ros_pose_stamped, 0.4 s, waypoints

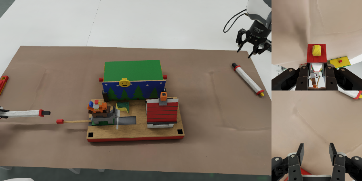R 626 -495 263, 0 0 -100, -71 -70 1, 51. L 351 612 97, 21 -68 -70, 97 8 21, 27. Camera -2 -10 827, 57 2 -82, 4 -100 0
right_pose: {position: {x: 0.6255, y: -0.4953, z: 0.2632}, orientation: {x: 0.922, y: -0.386, z: -0.002, w: 0.003}}
right_gripper: {position: 0.0509}
left_pose: {position: {x: 0.3507, y: 0.6123, z: 0.0966}, orientation: {x: 0.652, y: 0.651, z: -0.180, w: 0.345}}
left_gripper: {position: 0.0266}

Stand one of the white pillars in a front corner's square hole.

right_pose: {position: {x: 0.6257, y: -0.4952, z: 0.2631}, orientation: {x: 0.922, y: -0.386, z: -0.002, w: 0.003}}
right_gripper: {position: 0.0511}
left_pose: {position: {x: 0.3365, y: 0.5635, z: 0.1759}, orientation: {x: 0.806, y: 0.447, z: -0.103, w: 0.374}}
left_gripper: {position: 0.0001}
